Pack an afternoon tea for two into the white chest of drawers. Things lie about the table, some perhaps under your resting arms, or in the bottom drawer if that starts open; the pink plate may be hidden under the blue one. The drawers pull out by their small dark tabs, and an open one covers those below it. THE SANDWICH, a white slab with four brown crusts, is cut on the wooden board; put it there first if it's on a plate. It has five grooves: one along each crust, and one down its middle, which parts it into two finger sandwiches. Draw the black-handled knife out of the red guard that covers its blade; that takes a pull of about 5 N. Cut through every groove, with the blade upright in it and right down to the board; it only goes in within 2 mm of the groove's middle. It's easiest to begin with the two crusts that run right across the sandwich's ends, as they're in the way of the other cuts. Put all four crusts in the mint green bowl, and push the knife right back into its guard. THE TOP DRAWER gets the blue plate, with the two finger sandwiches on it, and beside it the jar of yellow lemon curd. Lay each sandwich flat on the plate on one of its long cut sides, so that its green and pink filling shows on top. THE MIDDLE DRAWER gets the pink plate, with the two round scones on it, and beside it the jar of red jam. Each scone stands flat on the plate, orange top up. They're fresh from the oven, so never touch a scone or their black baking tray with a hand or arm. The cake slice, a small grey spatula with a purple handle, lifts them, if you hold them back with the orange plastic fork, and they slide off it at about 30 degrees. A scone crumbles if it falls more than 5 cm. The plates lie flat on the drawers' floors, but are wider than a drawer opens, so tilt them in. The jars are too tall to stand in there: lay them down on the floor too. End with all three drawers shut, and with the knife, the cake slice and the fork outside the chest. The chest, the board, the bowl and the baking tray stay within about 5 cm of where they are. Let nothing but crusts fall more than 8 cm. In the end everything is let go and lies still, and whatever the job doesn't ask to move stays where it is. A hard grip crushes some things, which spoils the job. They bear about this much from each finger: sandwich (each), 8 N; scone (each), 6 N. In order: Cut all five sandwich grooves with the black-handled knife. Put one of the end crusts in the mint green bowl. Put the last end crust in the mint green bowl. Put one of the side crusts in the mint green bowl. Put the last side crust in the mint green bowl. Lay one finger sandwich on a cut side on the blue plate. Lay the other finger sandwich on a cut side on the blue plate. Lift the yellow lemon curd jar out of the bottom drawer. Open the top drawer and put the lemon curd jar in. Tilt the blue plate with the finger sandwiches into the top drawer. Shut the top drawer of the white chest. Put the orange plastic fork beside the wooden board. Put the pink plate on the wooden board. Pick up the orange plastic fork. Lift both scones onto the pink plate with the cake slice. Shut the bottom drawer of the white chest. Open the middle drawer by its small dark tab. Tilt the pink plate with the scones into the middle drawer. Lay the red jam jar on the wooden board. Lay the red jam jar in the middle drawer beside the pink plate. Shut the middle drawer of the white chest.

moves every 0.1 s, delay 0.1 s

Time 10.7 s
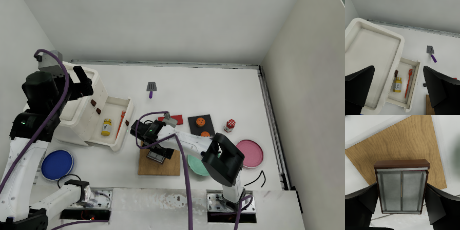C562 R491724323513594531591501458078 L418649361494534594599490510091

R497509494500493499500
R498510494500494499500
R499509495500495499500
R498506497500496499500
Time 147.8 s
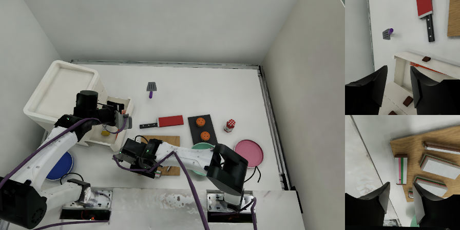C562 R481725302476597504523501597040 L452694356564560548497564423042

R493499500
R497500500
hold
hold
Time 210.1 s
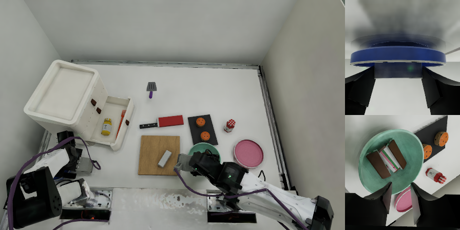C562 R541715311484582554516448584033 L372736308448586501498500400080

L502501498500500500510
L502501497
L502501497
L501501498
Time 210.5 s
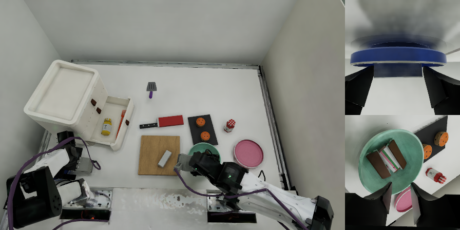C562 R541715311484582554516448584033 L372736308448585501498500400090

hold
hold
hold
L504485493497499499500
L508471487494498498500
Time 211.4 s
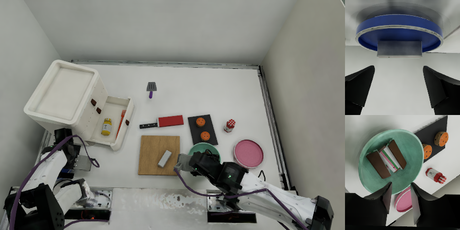C562 R541715311484582554516448584033 L373728308448585503498502400090

L502494498497499499500
L501495500
L500494502
L500494504
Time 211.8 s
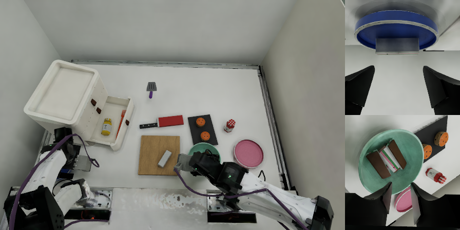C562 R541715311484582554516448584033 L374726307449586501498500400090

L500494504
L500497502
hold
hold
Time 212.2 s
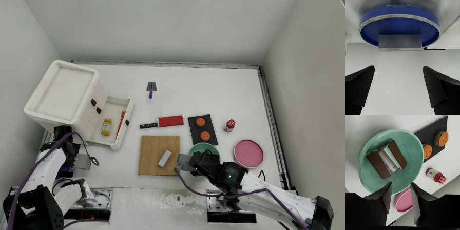C562 R541715311484582554516448584033 L374724308449586501499500400090

hold
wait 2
L509482485493499496500
L509482485493499496500
L508484487494500496500
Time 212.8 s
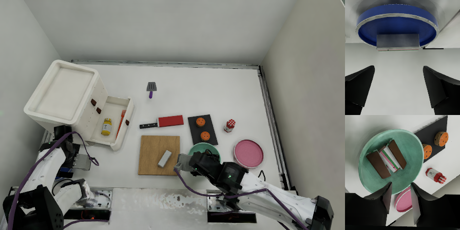C562 R541715311484582554516448584033 L374722308449586499499498400090

L506497488496500497500
L505504489496500497500
L504503494498500497500
L503503496
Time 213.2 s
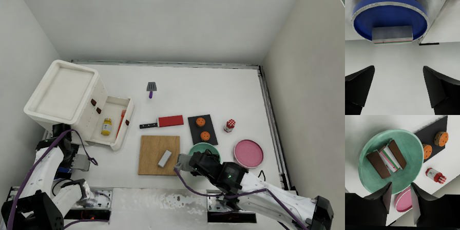C562 R541715311484582554516448584033 L375719305450587495499494400090

L503503497
L503503499
L502503500
L501503499
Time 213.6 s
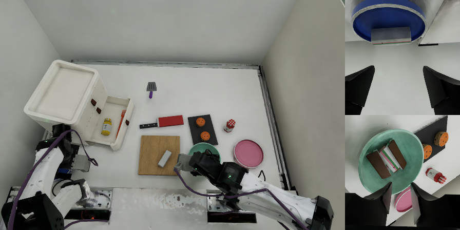C562 R541715311484582554516448584033 L376719305451587495499494400090

L501502499
hold
hold
hold
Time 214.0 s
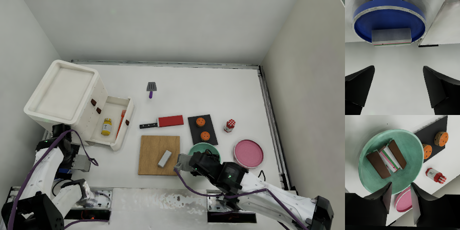C562 R541715311484582554516448584033 L376719305452588495499494400090

L507479490494498499500
L516457482489496497500
L525440492493499492500
L531435503498501488500
L535458503502503482500
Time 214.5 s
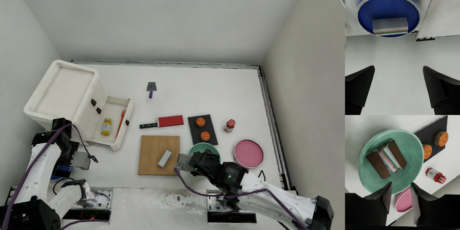C562 R541715311484582554516448584033 L380707305455589494498492400090

L537478501504505478500
L538497495504506475500
L540501495506507473500
L543500498505508472500
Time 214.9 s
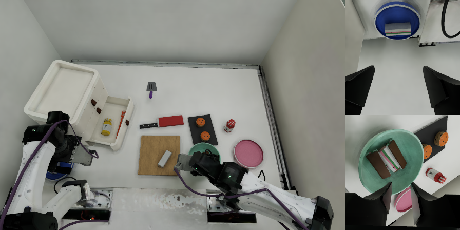C562 R541715311484582554516448584033 L390700306472596499493497400090

L546499501504509471500
L549498504501508471500
L551498505499507472500
L555495508498507473500
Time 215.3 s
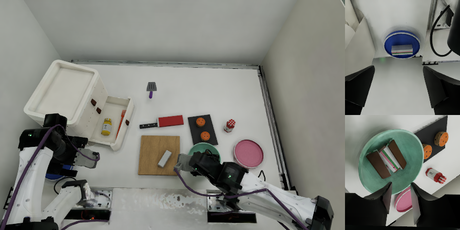C562 R541715311484582554516448584033 L401701305496600503487503401090

L558493509499507473500
L546493508499504478500
L546492507499503479500
L548491508499503479500
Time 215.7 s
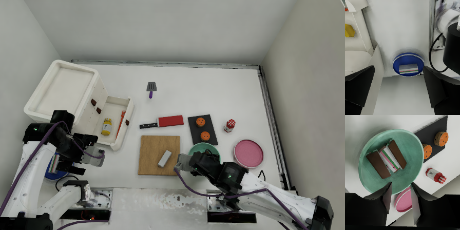C562 R541715311484582554516448584033 L414701307517599499480503402090

L546490508500503480500
L549491510499503479500
L551491513499503478500
L551491515500503479500
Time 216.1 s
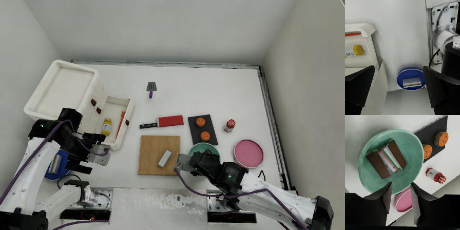C562 R541715311484582554516448584033 L425701307531595494475503403090

L554492516500504478500
L556492516500503478500
L555492516499504478500
L557496516498504478500
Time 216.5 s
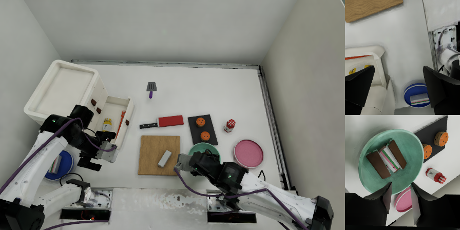C562 R541715311484582554516448584033 L438701309545589488470503405090

L557498515497504477500
L557500514497505478500
L557504514496505478500
L557508513495506478500
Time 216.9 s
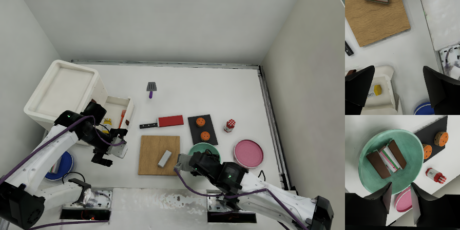C562 R541715311484582554516448584033 L451703312557580482465504407090

L557510512494506478500
L557511512494506478500
L557512513494506478500
L555512512494506478500
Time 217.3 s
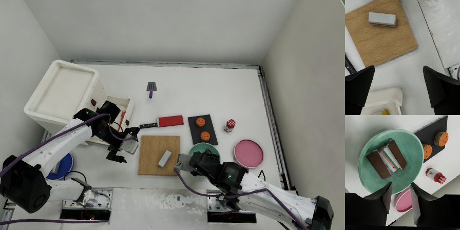C562 R541715311484582554516448584033 L463708314565572474460503408090

L555511514494506478500
L555510515495506478500
L553507516495506479500
L544500514498505481500
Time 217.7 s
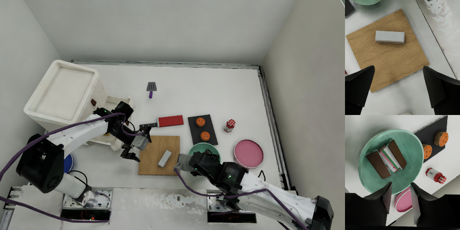C562 R541715311484582554516448584033 L477716318572560464455501411090

L537499510498504484500
L531497505499503487500
L528500501498503489500
L524502500497502491500
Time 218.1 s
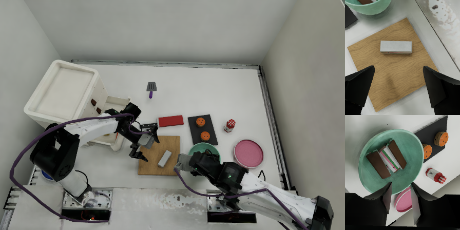C562 R541715311484582554516448584033 L485721319575553460452501412090

L520502499497502492500
L517501498497502493500
L515501496496502493500
L514501495496502494500
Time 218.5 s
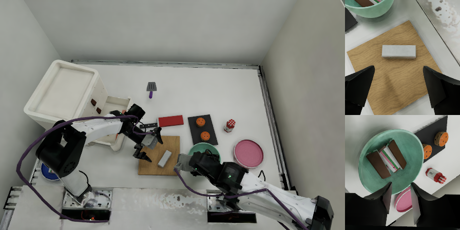C562 R541715311484582554516448584033 L488724319575551459451501413090

L514502494496502494500
L513503494496502494500
L512500494496502494500
L509498494496502494500
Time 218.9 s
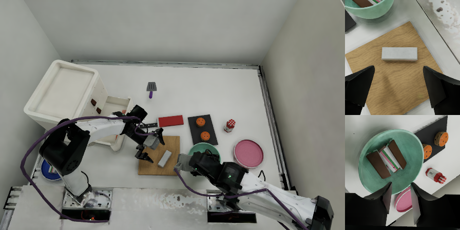C562 R541715311484582554516448584033 L490725319575550458451501413090

L508496495496501494500
L508495495497501494500
L508495495497501495500
L507495495497502495500
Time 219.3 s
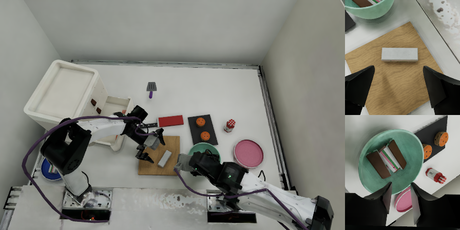C562 R541715311484582554516448584033 L490726319576550458451501413090

L507495495497502495500
L505497497498501496500
L503497499
L502498500
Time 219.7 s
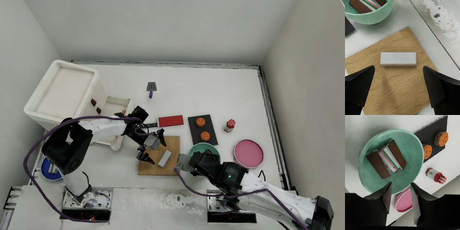C562 R541715311484582554516448584033 L492725317577545455450500414090

hold
hold
hold
hold
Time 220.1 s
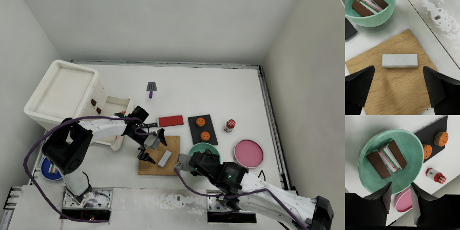C562 R541715311484582554516448584033 L492725318578544455450501414090

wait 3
L505506503502499500500
L511512504504498500500
L511512504504499500500
L509513504503499501500
L506514504
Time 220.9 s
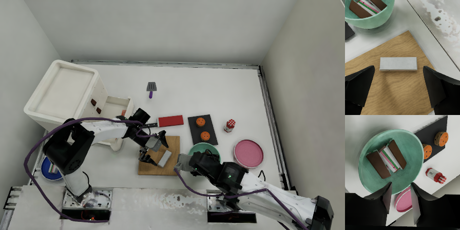C562 R541715311484582554516448584033 L494726316578544455449501414090

L505516503
L505517501
L505517502502499502500
L505516504503499502500
